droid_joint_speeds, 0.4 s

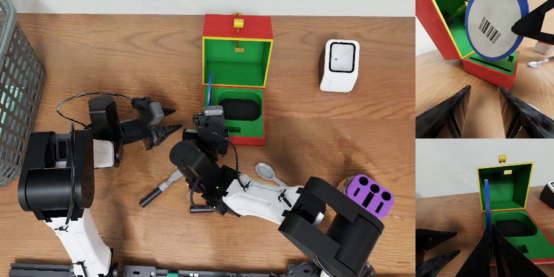R joints 56 108 53 29 55 25, 369 32 138, 96 -6 -26, -7 -100 -4, 5. L joints 5 117 43 39 65 32, 389 121 66, 39 -88 -26, -91 -41 2, 45. Camera 27 26 893, 35 1 -94, 0 -100 -1

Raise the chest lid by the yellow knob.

[0.00, 0.06, 0.00, 0.04, 0.00, 0.02, 1.00, 0.00, 0.00, 0.00, 0.01, 0.00, 0.00, 0.50]
